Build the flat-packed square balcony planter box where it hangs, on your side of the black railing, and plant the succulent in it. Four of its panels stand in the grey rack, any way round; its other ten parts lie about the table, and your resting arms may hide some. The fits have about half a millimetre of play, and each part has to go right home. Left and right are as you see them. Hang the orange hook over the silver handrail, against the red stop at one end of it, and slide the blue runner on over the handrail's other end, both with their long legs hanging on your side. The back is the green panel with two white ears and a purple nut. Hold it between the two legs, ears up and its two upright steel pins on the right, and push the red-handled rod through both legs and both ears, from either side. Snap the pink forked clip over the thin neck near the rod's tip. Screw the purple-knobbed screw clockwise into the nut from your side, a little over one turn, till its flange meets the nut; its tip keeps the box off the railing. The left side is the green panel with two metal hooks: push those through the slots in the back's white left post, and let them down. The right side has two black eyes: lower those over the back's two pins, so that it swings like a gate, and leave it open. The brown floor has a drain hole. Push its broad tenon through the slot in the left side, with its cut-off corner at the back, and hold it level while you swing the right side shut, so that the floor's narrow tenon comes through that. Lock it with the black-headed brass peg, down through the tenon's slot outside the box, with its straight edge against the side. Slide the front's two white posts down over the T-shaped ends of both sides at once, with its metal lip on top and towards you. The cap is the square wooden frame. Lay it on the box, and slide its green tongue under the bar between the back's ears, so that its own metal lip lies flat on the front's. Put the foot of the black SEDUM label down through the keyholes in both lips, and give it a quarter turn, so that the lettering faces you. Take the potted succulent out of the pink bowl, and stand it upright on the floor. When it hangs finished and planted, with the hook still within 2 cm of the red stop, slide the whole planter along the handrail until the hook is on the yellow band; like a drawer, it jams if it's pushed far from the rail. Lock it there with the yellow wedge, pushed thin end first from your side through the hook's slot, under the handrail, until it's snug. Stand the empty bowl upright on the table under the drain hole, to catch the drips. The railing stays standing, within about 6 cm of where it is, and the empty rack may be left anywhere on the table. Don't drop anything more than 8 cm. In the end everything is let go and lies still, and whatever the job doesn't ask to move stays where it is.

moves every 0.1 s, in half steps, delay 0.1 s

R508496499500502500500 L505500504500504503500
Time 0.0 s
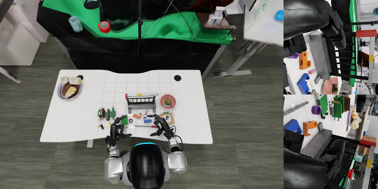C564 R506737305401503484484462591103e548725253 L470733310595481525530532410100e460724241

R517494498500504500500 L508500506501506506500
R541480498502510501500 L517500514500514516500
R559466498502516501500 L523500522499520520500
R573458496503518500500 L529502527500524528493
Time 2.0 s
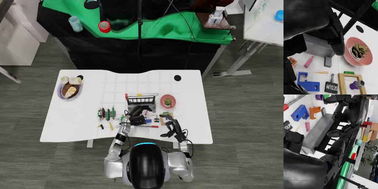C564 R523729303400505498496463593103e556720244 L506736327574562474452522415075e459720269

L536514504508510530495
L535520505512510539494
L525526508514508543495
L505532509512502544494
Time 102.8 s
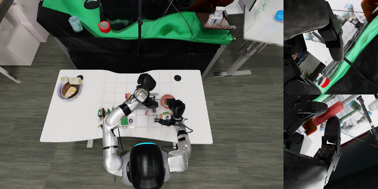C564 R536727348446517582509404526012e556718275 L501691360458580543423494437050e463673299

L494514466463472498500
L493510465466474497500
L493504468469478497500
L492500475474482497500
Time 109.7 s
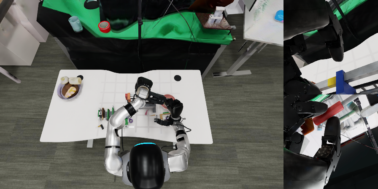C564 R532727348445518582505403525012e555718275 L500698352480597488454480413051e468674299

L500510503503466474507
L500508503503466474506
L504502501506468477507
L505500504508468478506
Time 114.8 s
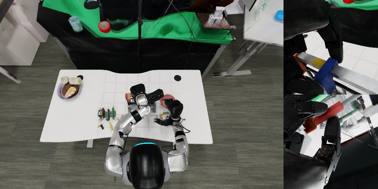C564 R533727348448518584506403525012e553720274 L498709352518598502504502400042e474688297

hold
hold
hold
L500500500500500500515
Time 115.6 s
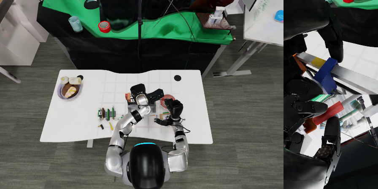C564 R533727348448518584506403525012e553720274 L498710352518598502504501400046e474688297

L500500500500500500506
L500500500500500500505
L500500500500500500505
L500500500500500500505
L500500500500500500505
L503500500500500500505
L500500500500500500505
L500500500500500500505
hold
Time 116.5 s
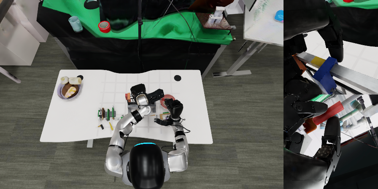C564 R533727348448518584506403525012e553720274 L498710352518598502504501400047e475688297

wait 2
L500490500
L497480500
L493464499503500500500
L489456501
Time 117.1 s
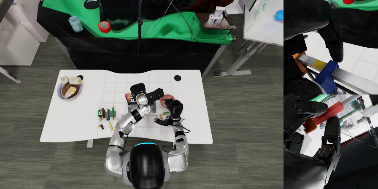C564 R533727348448518584506403525012e553720274 L497707353518598502504502400048e474687297

L482452509513496500510
L479454516520494501510
L460452526531490500514
L445448535540488499512
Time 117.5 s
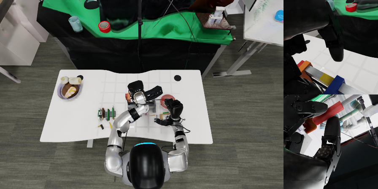C564 R533727348448518584506403525012e553720274 L494699354517598510506509401051e471684298

L431458533537484497515
L426472527527484496512
L424478522522484495510
L422488516517484496511
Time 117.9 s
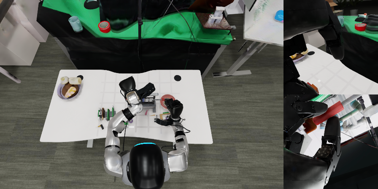C564 R533727348448518584506403525012e553720274 L482693359516594530515527405060e464686298

L421498510513484497510
L418504507511484499508e466530485
L421514501508484499510e467536483
L422518497507486501509
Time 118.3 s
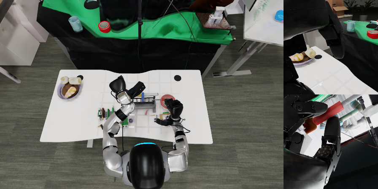C564 R533727348448518584506403525012e553720274 L468694360514592537524533409065e457690296

L423522493505484504508
L435536485501488506510
L445548478496490505509
L451554475495492506508
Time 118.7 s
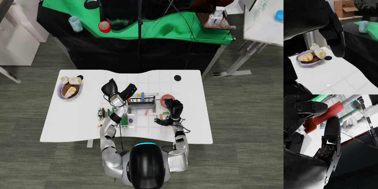C564 R533727348448518584506403525012e553720274 L455701358509592538531533411070e451696292

L468558470492496506510
L481562466489500507509
L490566465488502505508
L498568462488504505510
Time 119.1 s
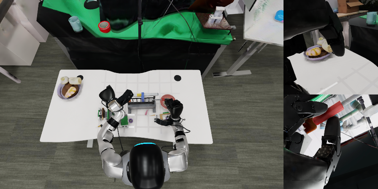C564 R533727348448518584506403525012e553720274 L450712352505595531532528410074e447702287

L502568460485506506509
L509566458485508506508
L507566457485508506508
L509566452485508503507
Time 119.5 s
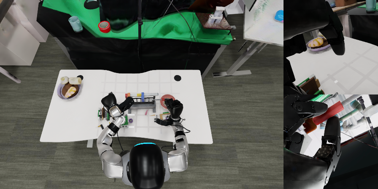C564 R533727348448518584506403525012e553720274 L451725345503598521528519406079e446707281

L510564451485510503506
L506540468490506502505
L505538465490508502500
L503544459487508503500
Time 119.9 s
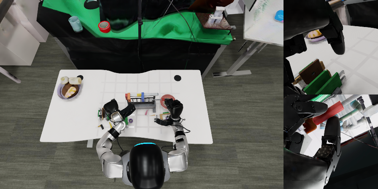C564 R533727348448518584506403525012e553720274 L452735338503599512524511403081e445711276

L504552451486510501500
L504538464490506502500e500520469
L503530469492506501500
L502524473493504502500
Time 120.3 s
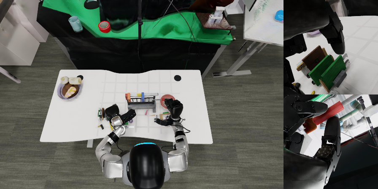C564 R533727348448518584506403525012e553720274 L453742332502600505519504402081e444714271

L499522473494504501500
L499520476494504501500
L501518477494504501500
L501516483
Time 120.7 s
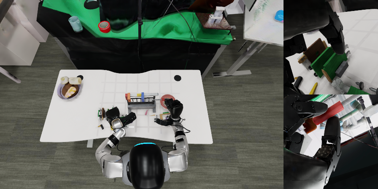C564 R533727348448518584506403525012e553720274 L454746328502600501516500401081e444715268

L501516483496502499500
L500516482
L501514480496502499500
L501512483
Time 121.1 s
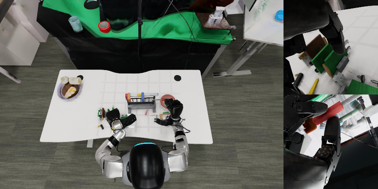C564 R533727348448518584506403525012e553720274 L454748326502600499515499401081e444716267

L502508488
L501508493
L501506493
L501506493
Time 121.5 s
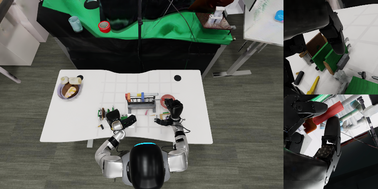C564 R533727348448518584506403525012e553720274 L454748325502600499514498401081e444716266

L501506493
L501504496
hold
hold
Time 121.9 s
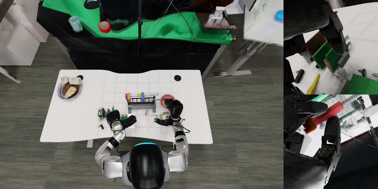C564 R533727348448518584506403525012e553720274 L454749324502600498515497401081e444716265

hold
hold
L498508499
L498516499
L498530499498500499496
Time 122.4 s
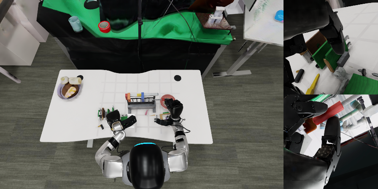C564 R533727348448518584506403525012e553720274 L454749324502600499514498401081e444716265

L498542499
L497540497
L497534497
L497520497497498500469
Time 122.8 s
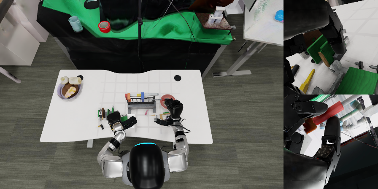C564 R533727348448518584506403525012e553720274 L454755324502600499514498401081e446718264

L500512497497498500469
L500506497497500500477
L500506497497500500489
L500506497496500499489
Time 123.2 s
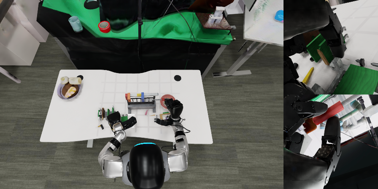C564 R533727348448518584506403525012e553720274 L454756324502600499515498401064e447718264

L500506497496500499489
L501506496
L501506496
L501504496
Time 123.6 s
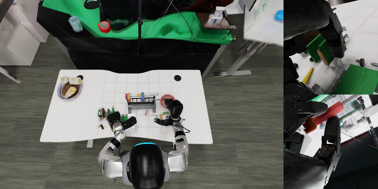C564 R533727348448518584506403525012e553720274 L454756325502600499514498401064e447718264

L501504496
L499504494
L499504494
L501504496
L501504496
L500496497
L501488496
L501474496
L501460498
L507444501507500501490
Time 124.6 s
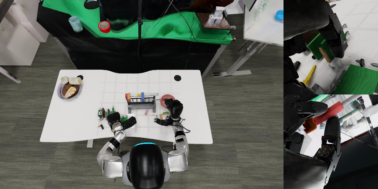C564 R533727348448518584506403525012e553720274 L454756323503600493515493401064e446717264

L515432504512500502490
L513440506512500502490
L506450508509500502490
L502466510509500502490
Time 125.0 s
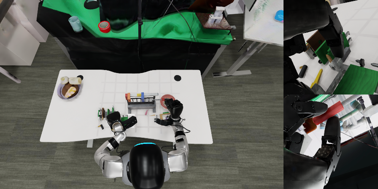C564 R533727348448518584506403525012e553720274 L455748321503600493515493401064e443715266

L501476511509500502490
L501482511510500501490
L500482513510502501490
L498482514512502502490
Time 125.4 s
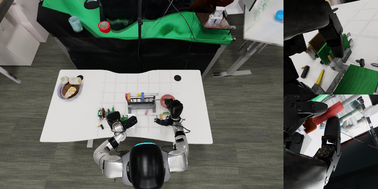C564 R533727348448518584506403525012e553720274 L456746321503600493515492401064e442714266

L497484513510500503490
L498488512509500502490
L499492507
L501494506
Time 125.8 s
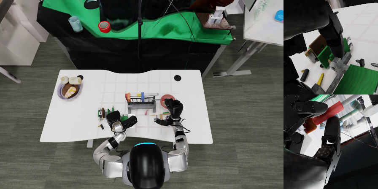C564 R533727348448518584506403525012e553720274 L455745322502600496515496401064e442714266

hold
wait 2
L505502497498502499490
L511506496498506499490
L527512486494518498490
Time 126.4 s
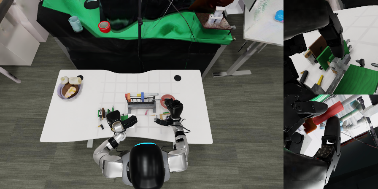C564 R533727348448518584506403525012e553720274 L456744323502600498514497401064e442714266

L539520478493526496490
L553524468490536497490
L559526463490540497490
L561520465494544498490
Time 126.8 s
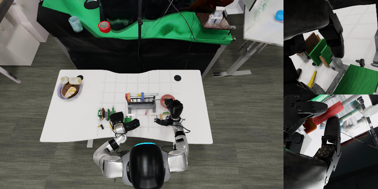C564 R533727348448518584506403525012e553720274 L462746320503600495499495400064e442715265

L557516467498546499490
L549508473506544502490
L544502479510544503490
L537496487516540506490
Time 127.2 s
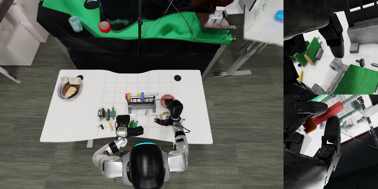C564 R533727348448518584506403525012e553720274 L472748316501600496473497404064e441715262

L529490493522538505490
L525486498526534506490
L522482502528532507490
L520478504529532509490
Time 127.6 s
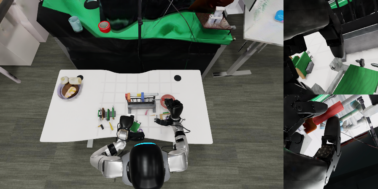C564 R533727348448518584506403525012e553720274 L476745316498599511454509412064e438714261

L518478507529532509490
L516474508530532507490
L518470510532530506490
L518470507530530507490
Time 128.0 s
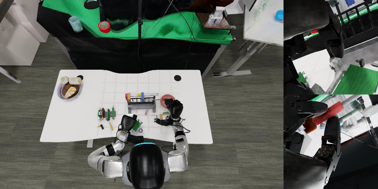C564 R533727348448518584506403525012e553720274 L479740317496595530438521425064e436712261

L520468507530530507490
L519468505529532506490
L519468503529532506490
L519470503526532506490
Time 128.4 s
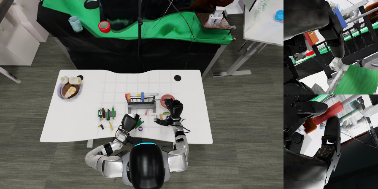C564 R533727348448518584506403525012e553720274 L482734319499587549425531442064e434709261

L523470501526532506490
L521472500525534508490
L521474497524536509490
L521478497519536511490
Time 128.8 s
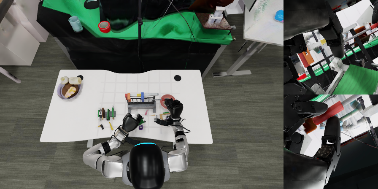C564 R533727348448518584506403525012e553720274 L486728319507578563414536465064e431706263

L521484497518536513490
L521490497511536517490
L521496497506534521490
L521506500498530527490
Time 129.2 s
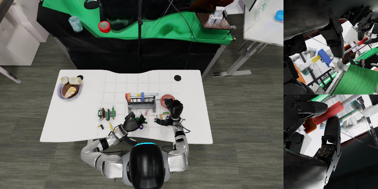C564 R533727348448518584506403525012e553720274 L490724318515570569405531490064e430702267

L519516503494526532490
L509524511491516539490
L507528516489508541490
L494514532499496533490
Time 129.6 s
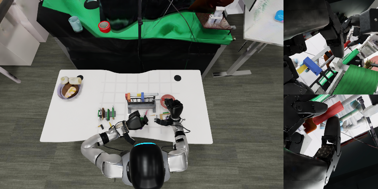C564 R533727348448518584506403525012e553720274 L494725319512573567401512505064e431698273

L485504540506488521490
L477494543511484512490
L484494531508488506490
L480482533514486499490
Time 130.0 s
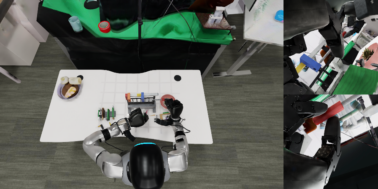C564 R533727348448518584506403525012e553720274 L494726324501572570400498503064e433697277

L476470538520486491490
L478468536522488490490
L478476529516490493490
L485486518508492496490
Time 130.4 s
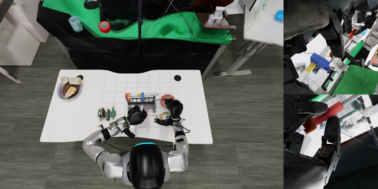C564 R533727348448518584506403525012e553720274 L492723328500564577400501499064e433697277

L487492513503494497490
L489496509500494497490
L491498508500494497490
L491498508500494497490
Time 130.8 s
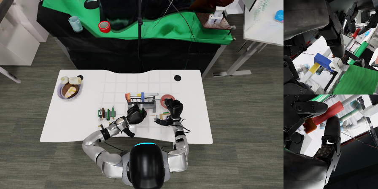C564 R533727348448518584506403525012e553720274 L491722329499562579400501498064e432696277

L491498508500494497490
L494498508
L496500505
hold
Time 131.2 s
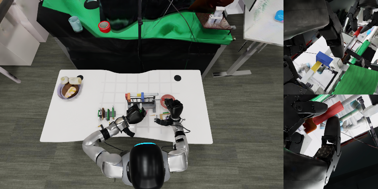C564 R533727348448518584506403525012e553720274 L490721330498561579400502496064e432697277

hold
hold
hold
L499498502498502499490
L499496504496502499490
